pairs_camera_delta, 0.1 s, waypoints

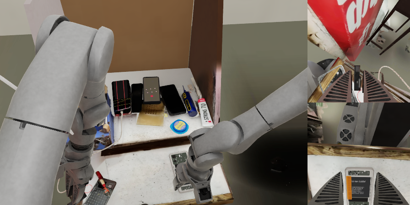R 120 285 945, -2 51 86, -98 16 -11, 83. L -267 311 900, -25 81 53, -65 -55 53, 27. Camera 906, -2 -69 -73

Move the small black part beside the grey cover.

R: position x=+0 y=-1 z=-1 rotation rx=+0.0 ry=+0.0 rz=-0.1 grip=+1 | L: position x=+0 y=+10 z=+10 rotation rx=+0.4 ry=+0.4 rz=-0.4 grip=-1
